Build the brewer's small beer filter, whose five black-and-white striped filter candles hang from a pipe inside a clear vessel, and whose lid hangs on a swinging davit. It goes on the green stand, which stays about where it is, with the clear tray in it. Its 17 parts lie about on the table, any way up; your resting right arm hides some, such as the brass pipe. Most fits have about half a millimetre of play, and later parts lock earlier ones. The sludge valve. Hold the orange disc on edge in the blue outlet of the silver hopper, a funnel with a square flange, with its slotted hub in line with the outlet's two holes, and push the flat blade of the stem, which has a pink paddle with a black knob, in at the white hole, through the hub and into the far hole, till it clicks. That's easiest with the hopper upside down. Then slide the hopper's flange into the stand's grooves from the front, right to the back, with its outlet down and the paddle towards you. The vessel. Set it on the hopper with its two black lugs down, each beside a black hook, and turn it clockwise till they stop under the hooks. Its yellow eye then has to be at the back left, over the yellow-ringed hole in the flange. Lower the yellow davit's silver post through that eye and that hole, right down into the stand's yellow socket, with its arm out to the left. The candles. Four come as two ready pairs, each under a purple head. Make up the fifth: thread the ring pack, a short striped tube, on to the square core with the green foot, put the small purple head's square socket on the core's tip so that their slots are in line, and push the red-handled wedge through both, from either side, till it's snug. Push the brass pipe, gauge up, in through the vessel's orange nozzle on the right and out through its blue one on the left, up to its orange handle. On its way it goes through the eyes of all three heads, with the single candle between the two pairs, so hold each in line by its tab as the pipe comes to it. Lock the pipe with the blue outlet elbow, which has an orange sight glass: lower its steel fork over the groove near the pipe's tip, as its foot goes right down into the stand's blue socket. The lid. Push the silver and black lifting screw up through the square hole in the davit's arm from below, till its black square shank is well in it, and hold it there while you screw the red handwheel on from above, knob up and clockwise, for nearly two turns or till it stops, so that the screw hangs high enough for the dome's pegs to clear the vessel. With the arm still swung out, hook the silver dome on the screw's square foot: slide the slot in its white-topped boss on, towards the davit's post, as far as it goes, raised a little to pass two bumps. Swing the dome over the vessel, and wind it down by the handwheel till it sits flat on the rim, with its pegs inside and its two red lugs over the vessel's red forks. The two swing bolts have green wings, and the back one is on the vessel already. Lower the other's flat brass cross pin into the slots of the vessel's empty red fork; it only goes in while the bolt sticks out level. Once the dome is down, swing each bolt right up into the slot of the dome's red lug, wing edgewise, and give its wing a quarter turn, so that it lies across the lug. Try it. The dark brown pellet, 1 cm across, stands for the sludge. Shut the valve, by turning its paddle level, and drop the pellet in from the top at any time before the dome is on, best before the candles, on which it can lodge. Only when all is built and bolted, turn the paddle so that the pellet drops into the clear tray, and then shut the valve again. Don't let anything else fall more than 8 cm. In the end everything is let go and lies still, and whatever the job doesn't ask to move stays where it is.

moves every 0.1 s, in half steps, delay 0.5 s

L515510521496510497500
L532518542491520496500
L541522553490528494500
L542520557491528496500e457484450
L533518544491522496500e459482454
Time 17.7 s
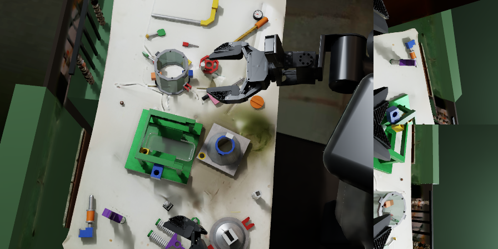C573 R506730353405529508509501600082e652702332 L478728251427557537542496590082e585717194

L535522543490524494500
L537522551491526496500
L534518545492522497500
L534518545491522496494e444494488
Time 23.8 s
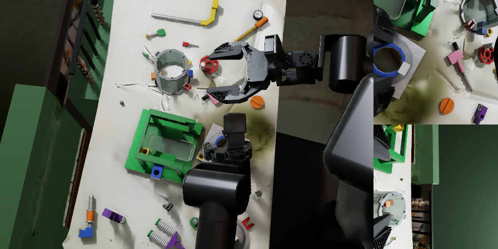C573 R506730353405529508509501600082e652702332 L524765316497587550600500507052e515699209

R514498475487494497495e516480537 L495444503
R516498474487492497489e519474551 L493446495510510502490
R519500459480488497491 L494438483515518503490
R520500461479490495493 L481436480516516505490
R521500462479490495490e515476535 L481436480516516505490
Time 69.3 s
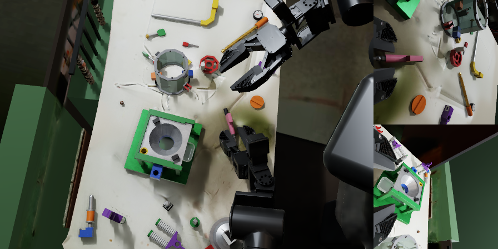C573 R521722344421537451463534586054e654678373 L532773329477556579597502526026e535711197

L496496500
L496496502
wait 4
R513516503508496494500 L503494492
R523532506515494486500 L505488484
R533544508521490480500 L506486477
R539548507525488478500 L509484473
R542550508527488477500 L511476470
R541548506527488477500 L511468465
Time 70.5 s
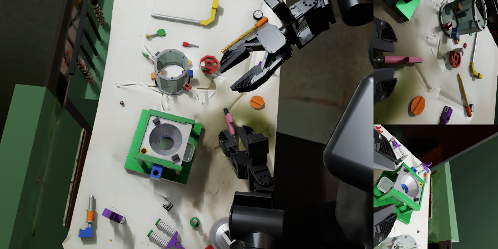C573 R521723344422539451463534587054e654678373 L531772329477556580596502526026e535711196

R541548506525488478500 L508480480
R541550506524488477500 L501494493
R543550505526488476500
R542548503525486478500
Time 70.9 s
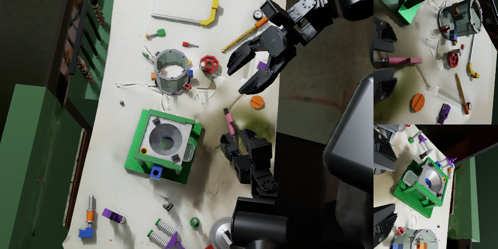C573 R527731346430554454462527589054e653674378 L532769325477556580596503526026e535709193

R541548501522486477500
R540548504522488477500
R522526500513492486500
R519522497511494490500
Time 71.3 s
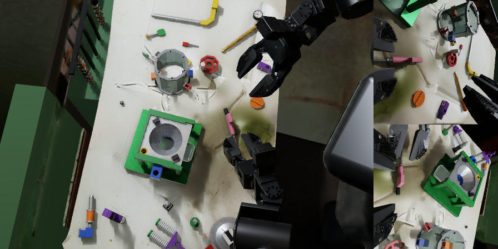C573 R537744349446576463459515590054e647668385 L533765321477556580597502526026e535707189

R521528503514494488500
R523528502513492486500e447482532
R517520503510494488500e453480526
R514516502507496492500
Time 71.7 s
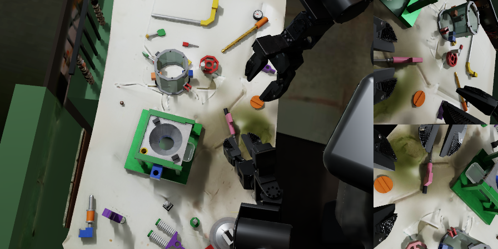C573 R545754350462588473453507588054e637666394 L533765321477556580596502526026e535707189

R512514501506498495500
R511512499504498494500
R509512500504496494500
R507510501504498495500
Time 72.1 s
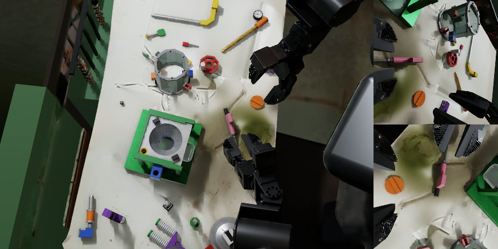C573 R549759351470593480450503586054e629664399 L533765321477556580596502526026e535707188

R509510500504498495500
R507510501504498495500
R504506500
hold
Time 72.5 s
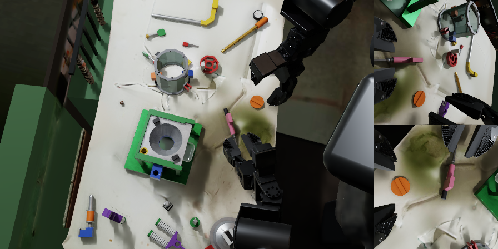C573 R551762352475595484448501585054e622661402 L533765321477556580596502526026e535707188

hold
hold
hold
hold
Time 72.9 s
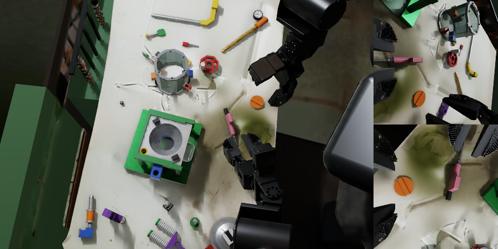C573 R552764352478597487447500585054e616658404 L533765321477556580596502526026e535707188

hold
R496520497
R493536495500502500500
R502542499
R511538499500502496500e442478505
R511524499
R503516496
R496516497
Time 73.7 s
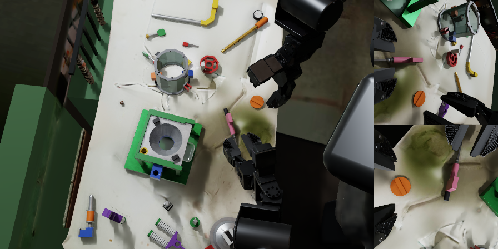C573 R550766351477596486447499585054e611655405 L533765321477556580596502526026e535707188

R499516498
R499516498
R498514496
R499514498
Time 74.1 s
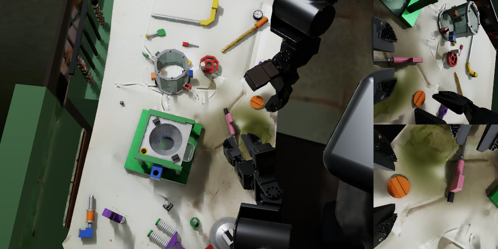C573 R551771351478597487448500586054e599650407 L533765321477556580596502526026e535707188

R499512498
R499506498
hold
hold
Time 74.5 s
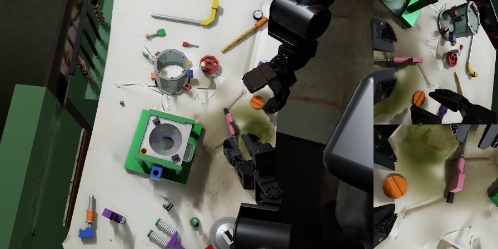C573 R550775351478597487448500586054e593649406 L533765321477556580596502526026e535707188

hold
R502500499498500501472
R500500500498500501472
R502500499500500500479
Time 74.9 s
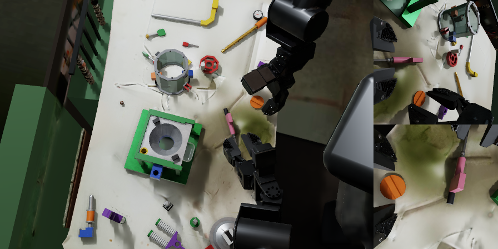C573 R550776350478597487448500586054e590650406 L533765321477556580596502526026e535707188

R504500495500500500488e491502500
R504498500500500500488
R504498500499500498488
R503498496
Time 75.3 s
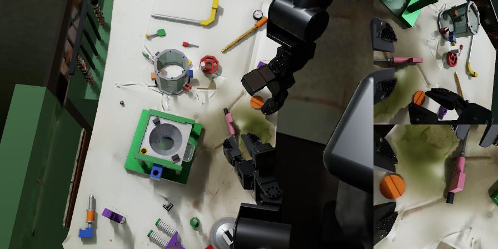C573 R550776350478597487448500586049e591650406 L533765321477556580596502526026e535707188

hold
hold
hold
R498468496 L504474478500504491500
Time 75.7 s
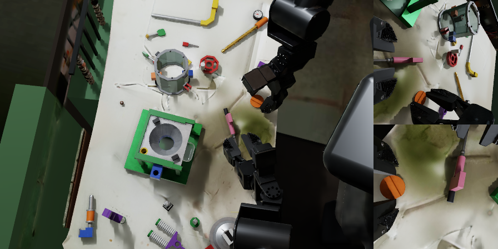C573 R550776351477597487449500586040e592649406 L533765321477556580596502526026e535707188

R496438493497498504490 L506448454500506482500
R477422473488494515490 L500424437500508478500
R466422455480492522490 L504414428501510475500
R456426444475494526490e626582452 L500408426501508475500
R454430454478492527490 L500410426500508473500
R469438453478492523490 L501410428501510475500
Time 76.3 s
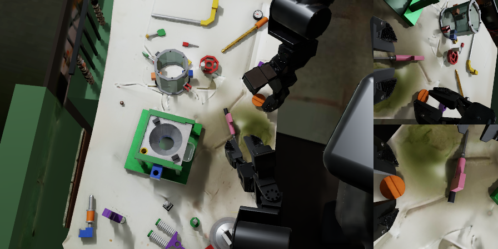C573 R551772351478597487449500586040e598651406 L535762318482558580597497524026e534703185

R467440454476492523490 L499412427501508475500e521400435
R469440453476490523490 L497410432499504471500
R470442455479490524490 L491410437496502471500
R467440454479492524490 L483426466494494471496
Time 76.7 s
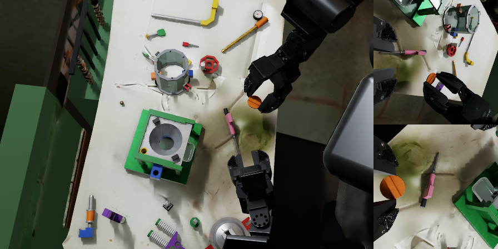C573 R544757342466590472443504582040e626664399 L537745303500560580596477518026e532687169

R469440453476492523490 L474442493491484473500
R471444456478490523490 L473466523490480476495
R474452462480492519490 L473480543490478480500
R480468474486496512490 L486490534495484485500
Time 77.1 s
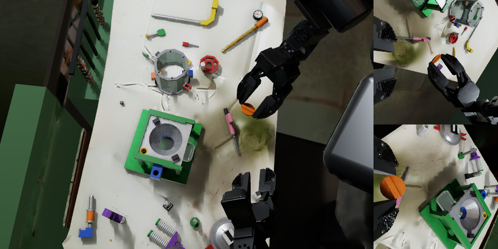C573 R537744332454576454436507577040e637666394 L539726288518558580589456513026e534668158

R482472478488496511490 L485494541493482486500
R480466474485494514490 L477500552489476483500
R486478482491496509490 L491496540495486487500
R495496496e491494509 L491500531495488489500e482538531
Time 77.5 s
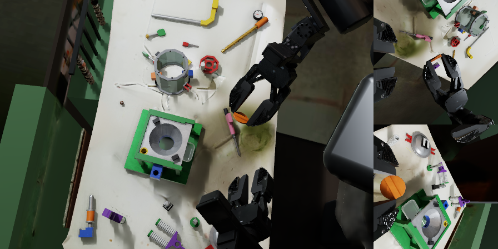C573 R531733323447560441430508571040e640667391 L535717286520560578578442524023e533663157

L484500535492484488500e482540536
L489496539495484487500
L492498529497488490500
L495500521496492493500
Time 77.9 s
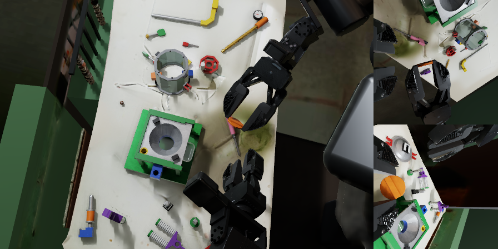C573 R527724317443547432426508567040e639669391 L530716296515563576565436541021e525672165

L494500519497494495500
L496498518497494495500
L497500515497494495500
L497500515497494495500
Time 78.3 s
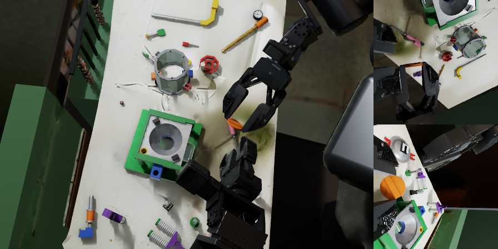C573 R526724316444547432426508567040e638669392 L527716302511566574555434551021e522678171

L496500513497494495500
L496500513498494496500
Re496492505 L498500510
Re496492505 L503500505
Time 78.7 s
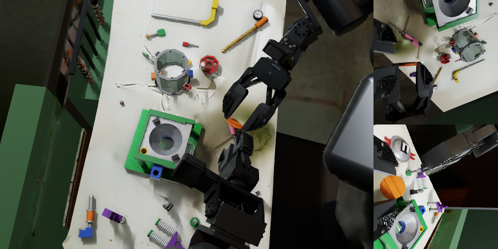C573 R526724317443547432426508567040e638669392 L526716305510568573550433555021e520681175

hold
hold
hold
L506508512
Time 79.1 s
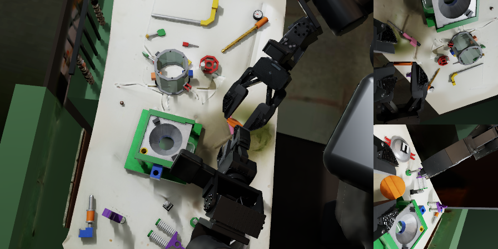C573 R526724317443547432426508567040e638669392 L525716307509569572545433559021e518682177

L508514521
L507516519499500498500
L504514516
L501508511
L502508508499500498493
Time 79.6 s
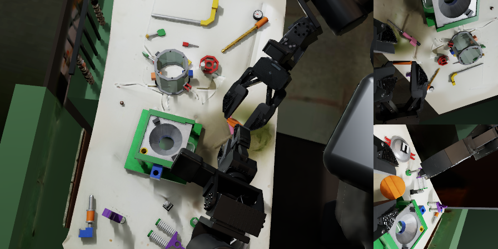C573 R526724317443547432426508567040e637668393 L525716308509569572545433559021e518683178

L500510509499500498493
L498510510500500500495
L498510510
L500510509
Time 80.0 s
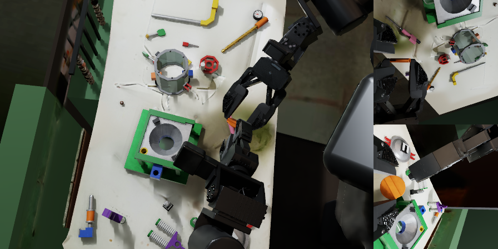C573 R526724317443547432426508567040e637668393 L526719312509569572545433559021e517686182

L501506506
hold
hold
hold
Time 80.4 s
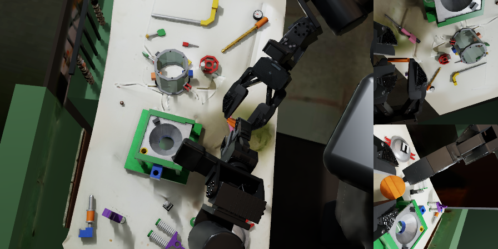C573 R526724317443547432426508567040e637668393 L527720313510569572545433559015e517687184

L498502501500500500485
L498502501500500500485
L500500500500500500491
hold
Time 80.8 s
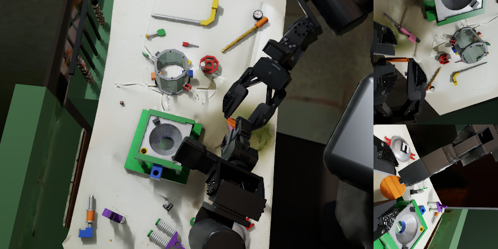C573 R526724317443547432426508567040e637668393 L527721314510569572545432559015e517688185

hold
hold
hold
hold
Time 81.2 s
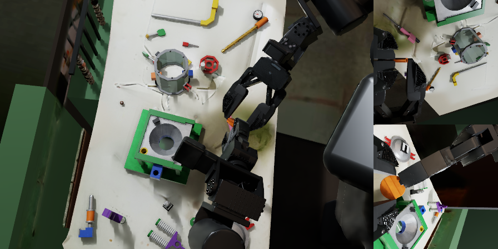C573 R526724317443547432426508567040e637668393 L527721314510569572544432559002e517688185

hold
hold
R500500500500500500514
R500500500500500500514
R500500500500500500511
R500500500500500500505
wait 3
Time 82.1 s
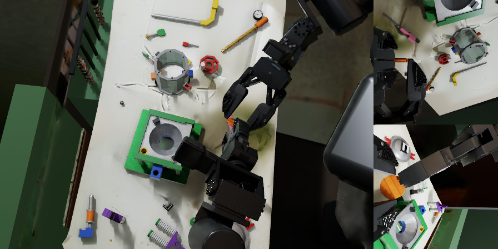C573 R526724317443547432426508567041e637668393 L527721314510569572545432559002e517688185

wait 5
R507494510 L492504493497500499498
R515488517 L482510487
R523482527 L462512488489494501498
R527478531 L455512491480492501498
R521500537504488503500 L448506499478494500498
R512522537505474502500 L442508500474492502498
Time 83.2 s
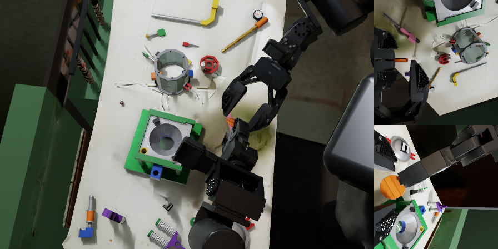C573 R526724317443547432426508567052e637668393 L527721314510569572545433559003e517688185

R499546538507470501495 L438506502472492503498
R489552532508466503495 L442506505473492500498
R491558527507466501493 L438506502471492501498
R490558530507466501495 L440508501470492499498
